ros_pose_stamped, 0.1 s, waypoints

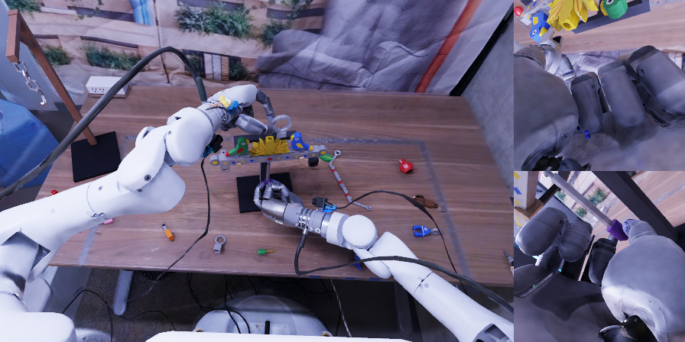R 534 11 117, 95 30 -1, 30 -95 -1, 14, tips -45 -153 236, -44 -175 237, -19 -135 143, 4 -133 146, 21 -137 140. L 533 3 348, 6 -48 -88, 97 22 -6, 5, tips -74 159 212, -75 173 214, -35 141 113, -14 141 110, 7 145 107. Camera 30 10 881, 58 4 -81, 6 -100 0
right_pose: {position: {x: 0.5336, y: 0.0111, z: 0.1166}, orientation: {x: -0.702, y: -0.103, z: -0.696, w: 0.109}}
right_gripper: {position: 0.0142}
right_thumb: {thumb_x: -0.0453, thumb_y: -0.1531, thumb_z: 0.2360}
right_index: {index_x: -0.0441, index_y: -0.1748, index_z: 0.2367}
right_middle: {middle_x: -0.0188, middle_y: -0.1352, middle_z: 0.1433}
right_ring: {ring_x: 0.0043, ring_y: -0.1326, ring_z: 0.1461}
right_little: {little_x: 0.0212, little_y: -0.1368, little_z: 0.1397}
left_pose: {position: {x: 0.5332, y: 0.0032, z: 0.3482}, orientation: {x: 0.599, y: 0.761, z: -0.176, w: 0.177}}
left_gripper: {position: 0.0052}
left_thumb: {thumb_x: -0.0737, thumb_y: 0.1590, thumb_z: 0.2115}
left_index: {index_x: -0.0752, index_y: 0.1733, index_z: 0.2136}
left_middle: {middle_x: -0.0350, middle_y: 0.1415, middle_z: 0.1134}
left_ring: {ring_x: -0.0136, ring_y: 0.1413, ring_z: 0.1095}
left_little: {little_x: 0.0071, little_y: 0.1451, little_z: 0.1072}

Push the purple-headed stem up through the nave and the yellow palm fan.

right_pose: {position: {x: 0.5317, y: 0.0089, z: 0.1266}, orientation: {x: -0.708, y: -0.111, z: -0.688, w: 0.113}}
right_gripper: {position: 0.0000}
right_thumb: {thumb_x: -0.0453, thumb_y: -0.1530, thumb_z: 0.2361}
right_index: {index_x: -0.0443, index_y: -0.1753, index_z: 0.2370}
right_middle: {middle_x: -0.0188, middle_y: -0.1351, middle_z: 0.1434}
right_ring: {ring_x: 0.0043, ring_y: -0.1326, ring_z: 0.1462}
left_pose: {position: {x: 0.5339, y: 0.0037, z: 0.3484}, orientation: {x: 0.598, y: 0.763, z: -0.174, w: 0.173}}
left_gripper: {position: 0.0000}
left_thumb: {thumb_x: -0.0738, thumb_y: 0.1586, thumb_z: 0.2118}
left_index: {index_x: -0.0753, index_y: 0.1733, index_z: 0.2136}
left_little: {little_x: 0.0071, little_y: 0.1452, little_z: 0.1071}
